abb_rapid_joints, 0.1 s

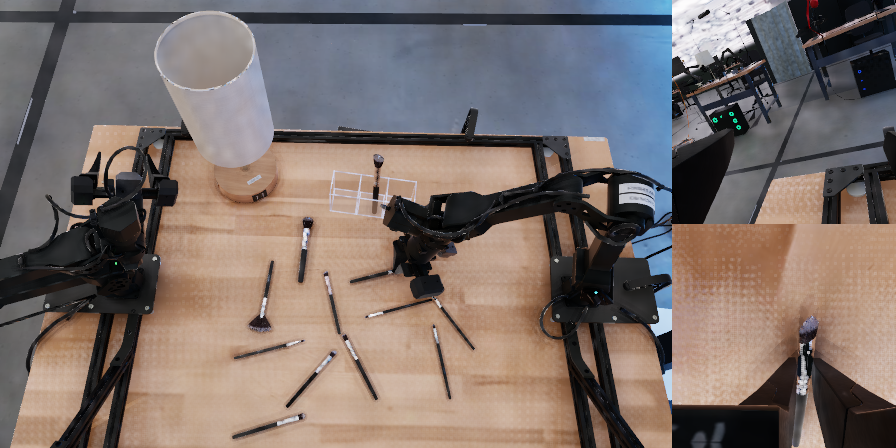R joints -12 104 55 -23 -10 153, 47 -96 13, -10 34 -94, -96 -28 0, 7. L joints 19 1 4 -13 -84 13, 189 437 192, 97 23 -1, 20 -90 -39, 80. Camera -326 35 1025, 42 0 -91, 2 -100 1
T_ROB_R: MoveAbsJ [-12.3,103.9,54.8,-22.6,-10.3,153.1], vmax, fine, tool0;
T_ROB_R: g_MoveTo 6.8;
T_ROB_L: MoveAbsJ [19.4,1.2,4.0,-12.8,-84.3,12.7], vmax, fine, tool0;
T_ROB_L: g_MoveTo 79.8;

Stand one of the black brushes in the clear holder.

T_ROB_R: g_MoveTo 0.0;
